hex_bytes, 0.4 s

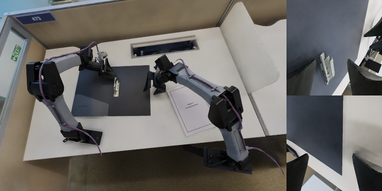R -6 678 269, -60 80 1, 80 60 -6, 76. L -249 677 385, 81 59 6, 59 -80 -6, 55. Camera 715, -7 94 33, 100 7 0

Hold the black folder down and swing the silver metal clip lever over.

78799A6566E77E97601EF7FF81F8378008008005C6
